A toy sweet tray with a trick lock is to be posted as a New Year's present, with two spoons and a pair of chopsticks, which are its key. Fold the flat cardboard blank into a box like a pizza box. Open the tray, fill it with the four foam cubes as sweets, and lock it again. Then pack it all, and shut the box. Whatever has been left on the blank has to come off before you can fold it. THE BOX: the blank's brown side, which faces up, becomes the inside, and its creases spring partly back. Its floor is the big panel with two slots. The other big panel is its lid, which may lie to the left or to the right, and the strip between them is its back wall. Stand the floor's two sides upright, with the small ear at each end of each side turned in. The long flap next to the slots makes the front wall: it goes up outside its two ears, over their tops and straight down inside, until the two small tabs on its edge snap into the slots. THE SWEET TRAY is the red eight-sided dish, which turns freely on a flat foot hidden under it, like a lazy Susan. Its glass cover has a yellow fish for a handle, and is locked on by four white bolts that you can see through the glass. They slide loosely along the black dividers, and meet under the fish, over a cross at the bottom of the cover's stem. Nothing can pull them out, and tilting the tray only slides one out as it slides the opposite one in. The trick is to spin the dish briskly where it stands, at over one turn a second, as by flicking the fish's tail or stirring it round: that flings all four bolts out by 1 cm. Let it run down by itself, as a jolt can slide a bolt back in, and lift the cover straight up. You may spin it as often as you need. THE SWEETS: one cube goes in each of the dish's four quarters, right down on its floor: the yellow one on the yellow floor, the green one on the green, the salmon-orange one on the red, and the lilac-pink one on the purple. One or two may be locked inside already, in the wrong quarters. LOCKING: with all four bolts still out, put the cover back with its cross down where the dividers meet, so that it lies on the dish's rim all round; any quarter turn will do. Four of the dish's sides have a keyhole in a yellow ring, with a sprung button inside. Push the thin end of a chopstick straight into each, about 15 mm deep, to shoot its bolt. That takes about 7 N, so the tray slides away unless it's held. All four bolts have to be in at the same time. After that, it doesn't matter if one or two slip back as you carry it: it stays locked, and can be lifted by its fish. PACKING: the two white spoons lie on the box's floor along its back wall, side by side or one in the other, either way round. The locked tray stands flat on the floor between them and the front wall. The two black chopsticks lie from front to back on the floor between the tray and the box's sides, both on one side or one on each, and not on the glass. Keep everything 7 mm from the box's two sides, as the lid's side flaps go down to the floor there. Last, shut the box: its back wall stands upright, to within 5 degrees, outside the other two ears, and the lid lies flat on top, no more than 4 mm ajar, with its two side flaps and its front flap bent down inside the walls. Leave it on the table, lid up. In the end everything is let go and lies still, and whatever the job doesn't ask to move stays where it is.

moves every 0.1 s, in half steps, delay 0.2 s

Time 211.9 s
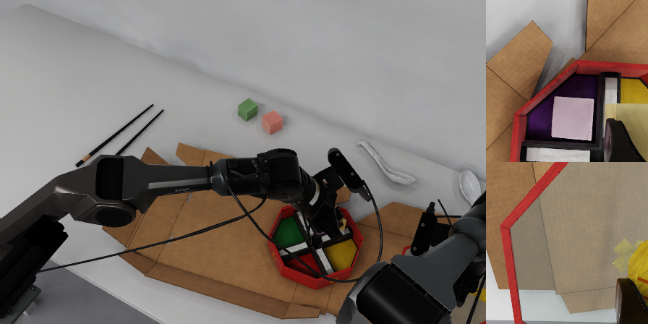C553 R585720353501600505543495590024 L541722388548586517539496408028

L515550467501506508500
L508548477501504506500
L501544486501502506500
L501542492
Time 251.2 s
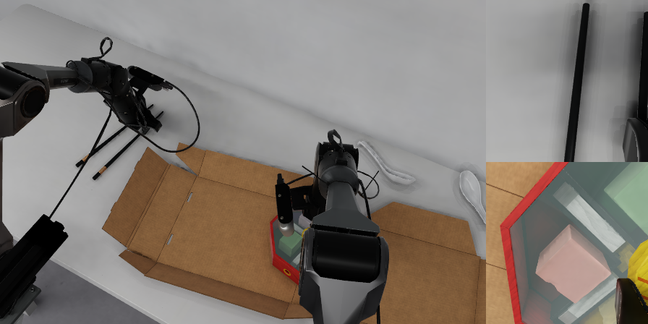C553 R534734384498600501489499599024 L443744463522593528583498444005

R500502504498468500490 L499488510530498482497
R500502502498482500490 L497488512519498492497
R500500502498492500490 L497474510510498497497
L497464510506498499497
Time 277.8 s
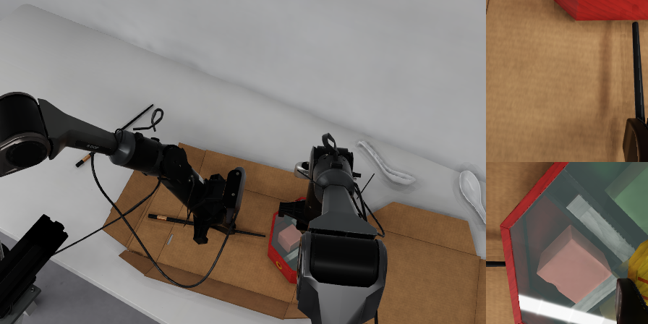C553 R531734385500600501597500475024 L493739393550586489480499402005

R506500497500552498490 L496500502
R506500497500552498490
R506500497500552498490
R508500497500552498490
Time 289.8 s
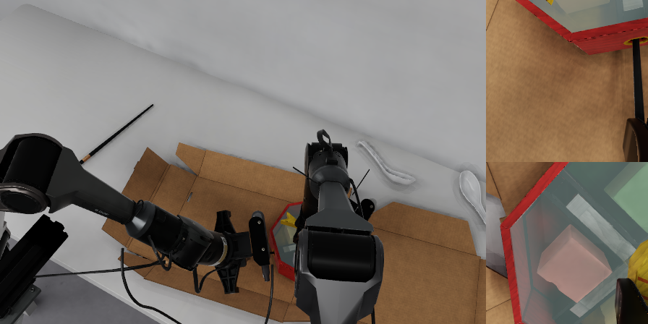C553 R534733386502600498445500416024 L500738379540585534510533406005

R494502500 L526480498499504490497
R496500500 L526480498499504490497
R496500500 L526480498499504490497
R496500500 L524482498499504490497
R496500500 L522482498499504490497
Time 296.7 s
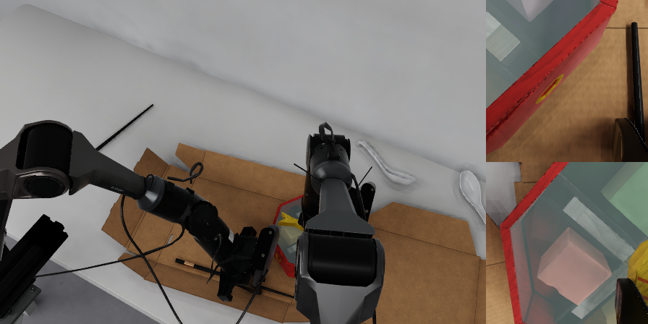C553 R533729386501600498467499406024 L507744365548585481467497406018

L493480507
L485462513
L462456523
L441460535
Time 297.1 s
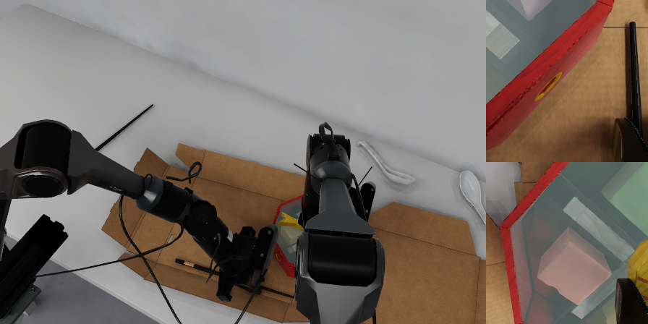C553 R533729386501600498467499406024 L506741365549585481467498406018

L439472537
L453442534500496504500
L465410533500494504500
L462422549499484508500
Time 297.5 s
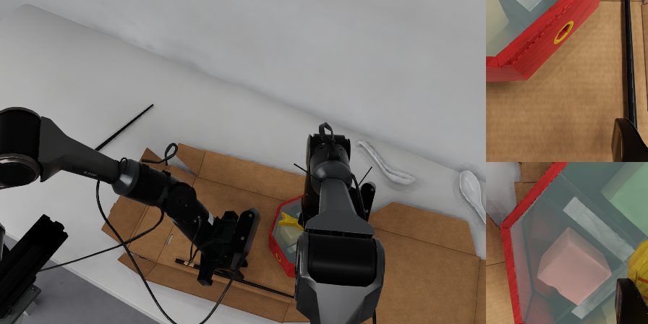C553 R533729386501600498467499406024 L498736370549585481467498405018

L457452565499478512500
L454476576497472514500
L469488556497480510500
L467494555497480510500
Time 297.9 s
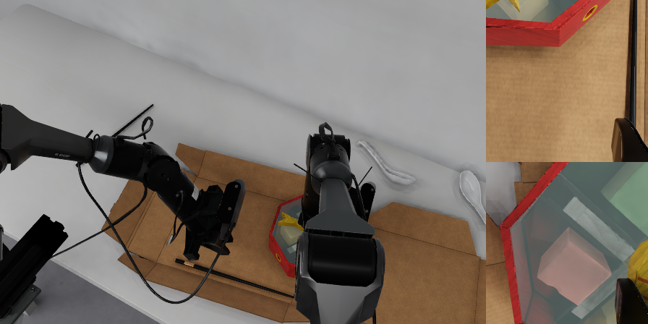C553 R533729386501600498467499406024 L490725379546587485477495403018

L461498561497478510500
L452498574497474512500
L463500555499480510500
L463500553499480512500
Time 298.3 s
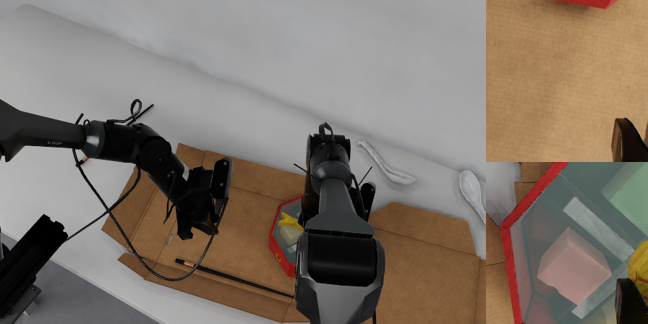C553 R533729386501600498467499406024 L484724389543589488489492401018

L457500561497478512500
L450498574497474514500
L465496555499480510500
L465494555499480510500
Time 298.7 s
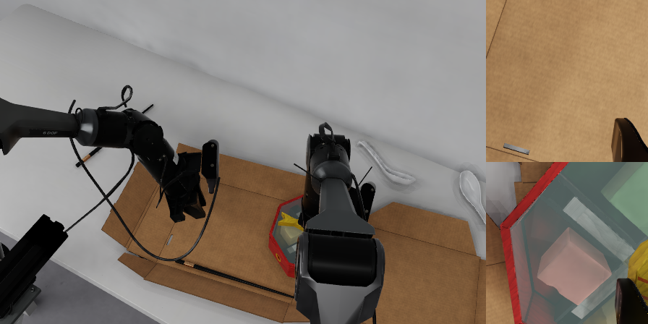C553 R533729386501600498467499406024 L477725398538592492502490401018

L461494563499478510500
L452494574499472512500
L463494555499480508500
L461494555499480508500
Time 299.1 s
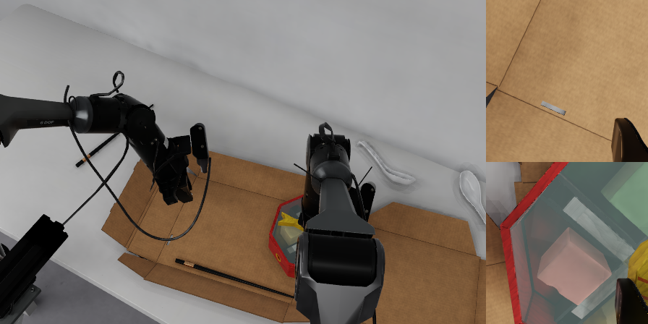C553 R533729386501600498467499406024 L471725405534594494513489401018

L457496561499478510500
L448496574499472514500
L461498555499480510500
L457502555497480512500
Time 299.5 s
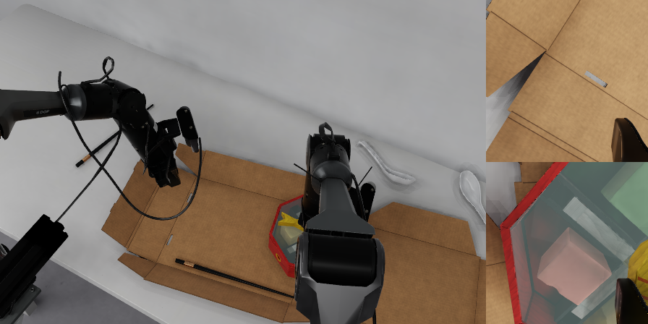C553 R533729386501600498467499406024 L464723416530595498527489404018

L451506558495478514500
L442506569495472516500
L456506553497480512500
L454506550497480512500
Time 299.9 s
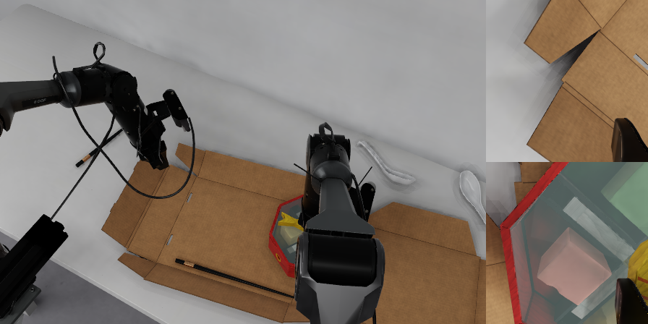C553 R533729386501600498467499406024 L458723424526597500537490408018

L449506556495478514500
L438504569495472516500
L454506550497480514500
L452506550497480514500
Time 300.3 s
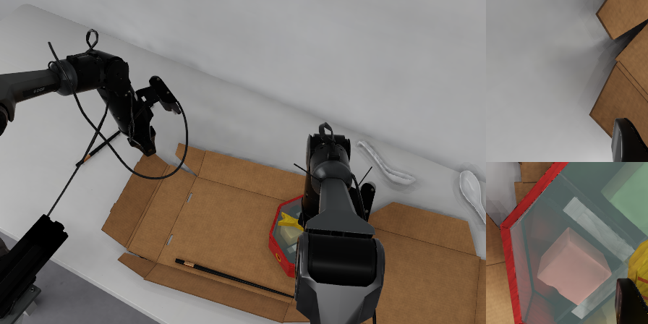C553 R533729386501600498467499406024 L450723433521598501549490413018

L445506556497478514500
L434504565495472516500
L450506548495480512500
L450506548495480512500
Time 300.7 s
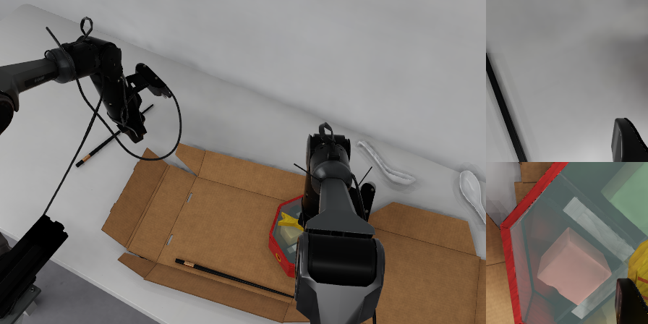C553 R533729386501600498467499406024 L441723442514599502561493421018

L446508552495478514500
L441508557497474514500
L448508548497478514500
L463522535497484510500
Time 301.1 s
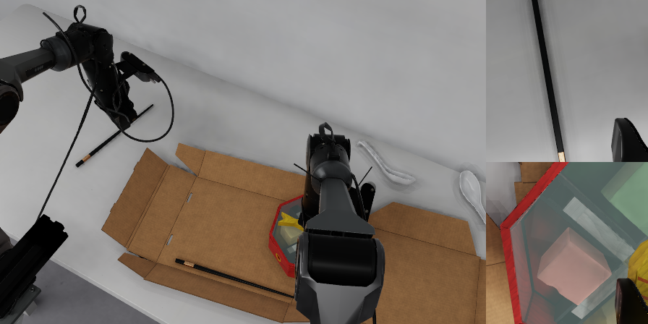C553 R533729386501600498467499406024 L434723449509600501569494427018

L474532524497490508500
L478536520498492506500
L480534518498494506500
L484530519500494504500
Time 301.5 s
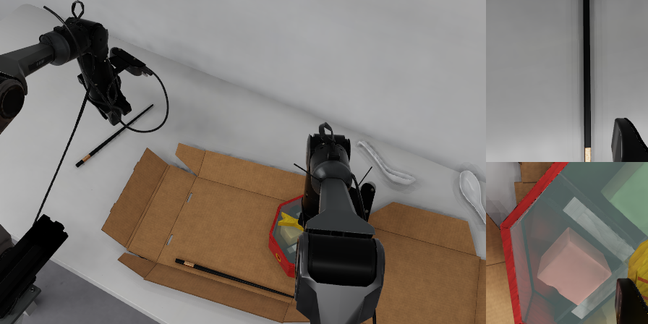C553 R533729386501600498467499406024 L429726454505600499574496433018

L487526517502494504500
L487524517502494504500
L487524515502494504500
L485526513500496504500
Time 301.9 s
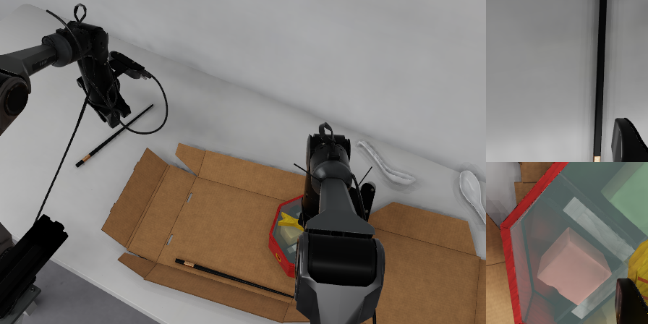C553 R533729386501600498467499406024 L428729455504600499576496435018

L487522511
L489518509
L491514507
L492510505
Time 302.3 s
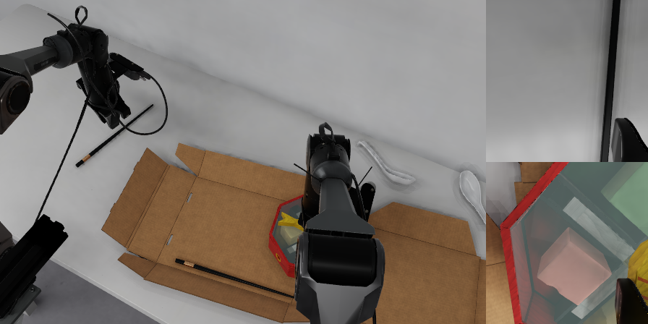C553 R533729386501600498467499406024 L427732456503600499577497436018

L492510505
L492510505
L494508505
L496506504
hold
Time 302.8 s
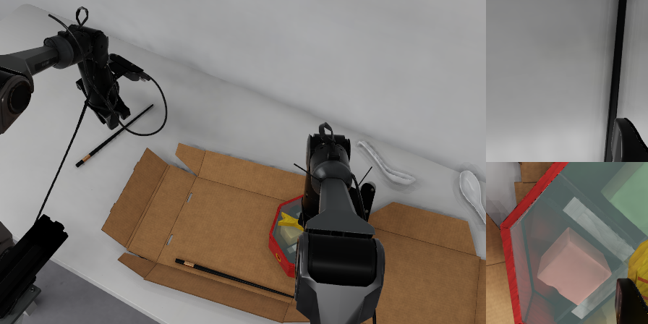C553 R533729386501600498467499406024 L426733457502600499577498436018

hold
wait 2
L500518502
L500534502500498500500
L498542500
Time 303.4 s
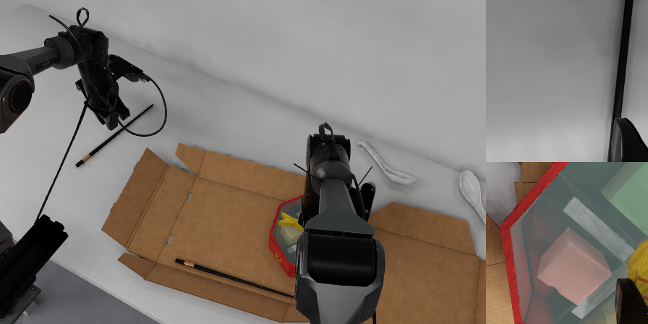C553 R533729386501600498467499406024 L426733457502600499577498436018

L498540498
L498526498
L498520498
L498518498
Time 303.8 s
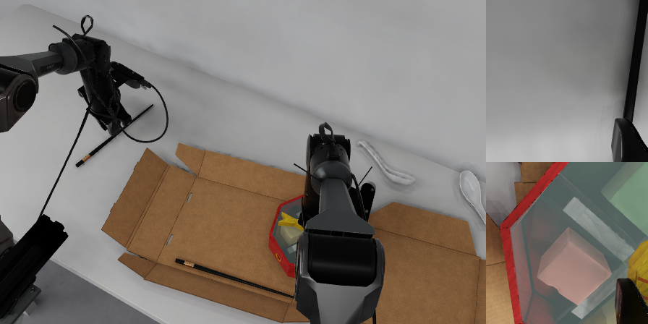C553 R533729386501600498467499406024 L426739457502600499578498437018

L498520498
L500520498
L500520496
L500520496
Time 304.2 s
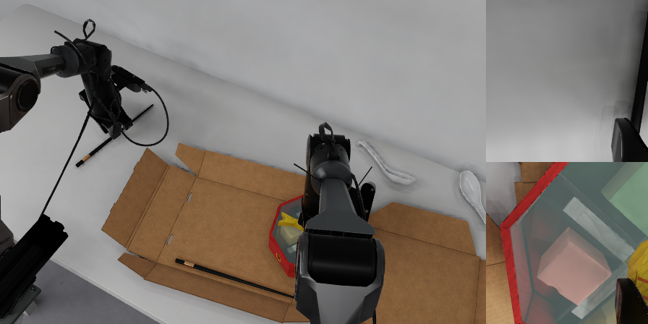C553 R533729386501600498467499406024 L425742458502600499578498437018

L500516496
L500510496
L500504496
L500502496
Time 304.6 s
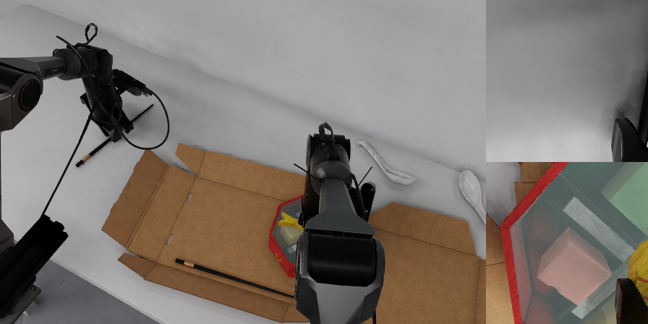C553 R533729386501600498467499406024 L425745458502600499578498437018

L500504496
L500504496
L500502496
L500502496
L498504496
L500502496
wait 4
R497500490 L498502498498500502483
R494502479 L498502498500500502483
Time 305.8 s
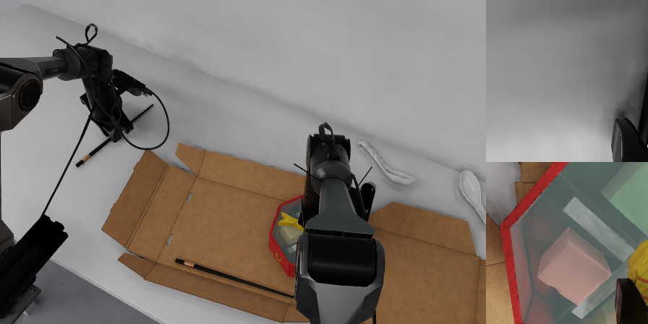C553 R533729386501600498467499406024 L425745458502600500578498437018

R492502471 L500502498498498500495
R489502469
R490502479
R493502491
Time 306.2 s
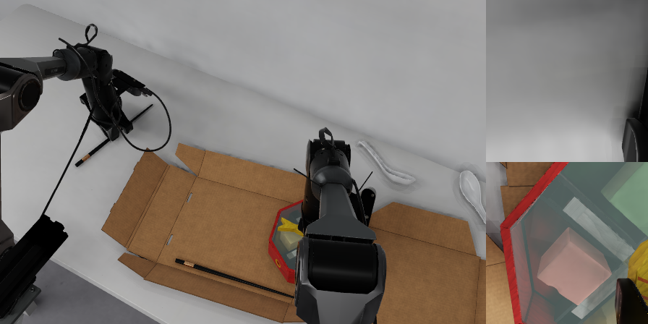C553 R533729382501600497467498406024 L425745458502600500578499437005

R496500500 L500488500
R496500502 L500476500
R496502502 L500468500
R496502500 L502464500
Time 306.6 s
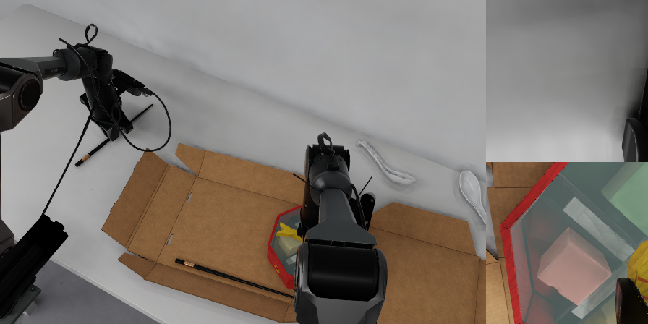C553 R532728381501600497467498405024 L425745458502600500578499437005

R496502500 L504460504
L505456508
L507452513508500497496
L507450515508500497496
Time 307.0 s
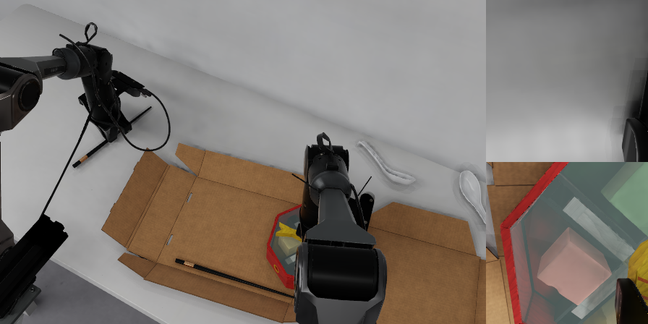C553 R532729381501600498467498405024 L424744456500600495578497437005

L507452517508500497496
L507458517508500497496
L507464515508500497496
L507466515508500497496
